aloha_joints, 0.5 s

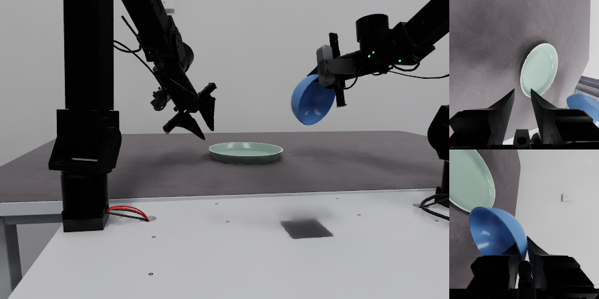R joints 15 65 31 23 -12 -93, 359 -177 215, 87 44 -21, 18 10 98, 9. L joints -24 95 58 -22 20 -61, 335 96 82, 31 -50 -81, 44 -69 58, 32. Camera -495 183 196, 97 -15 -19, -16 -99 1
[-0.412, 1.651, 1.005, -0.392, 0.348, -1.059, 0.34, 0.258, 1.133, 0.538, 0.398, -0.206, -1.630, 0.10]

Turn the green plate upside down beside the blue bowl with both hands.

[-0.459, 1.781, 1.003, -0.242, 0.320, -1.094, 0.35, 0.258, 1.133, 0.538, 0.398, -0.206, -1.630, 0.00]
